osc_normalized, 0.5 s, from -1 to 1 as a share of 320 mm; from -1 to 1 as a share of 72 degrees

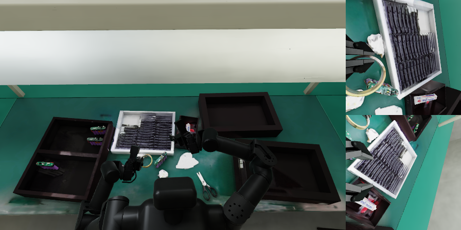R 477 -16 316, 64 41 -65, 55 -83 1, 52. L 384 209 158, 62 -16 -76, -26 -96 -1, 9. Camera -94 1 1337, 57 0 -82, -1 -100 0

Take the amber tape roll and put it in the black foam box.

[-0.078, -0.035, -0.005, -0.012, 0.055, 0.022, 0.02, 0.000, 0.000, 0.000, 0.000, 0.000, 0.000, 1.00]
